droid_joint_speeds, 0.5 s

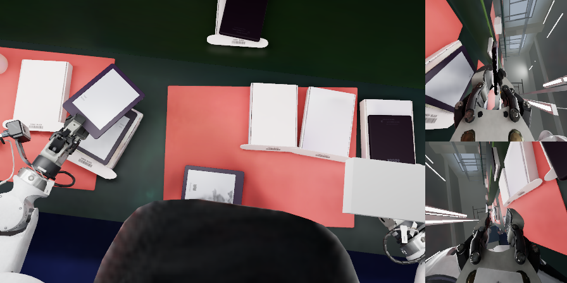R joints -126 -60 122 -104 31 -9 58, 290 -339 134, 74 63 -23, -17 -16 -97, 34. L joints 125 -59 -103 -108 -24 -19 -23, 352 329 153, 91 -39 -13, 6 -18 98, 9. Camera 184 0 1004, 18 2 -98, 12 -99 0

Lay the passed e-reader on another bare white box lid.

[-0.02, -0.01, 0.16, 0.13, 0.08, 0.18, -0.05, 0.72, -0.01, -0.21, -0.11, -0.07, 0.02, 0.32, 0.33, 1.00]
